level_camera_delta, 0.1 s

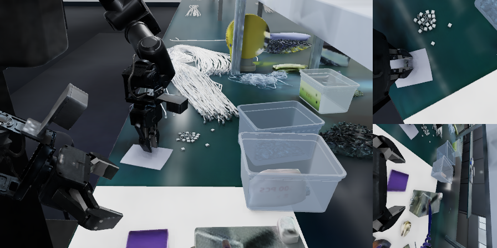R -100 338 386, 78 59 20, 23 2 -97, 107. L -105 478 777, 6 100 -3, -48 1 -88, 24. Camera 507, 0 46 89, 100 0 0

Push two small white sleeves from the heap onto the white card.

L491501493499500500476
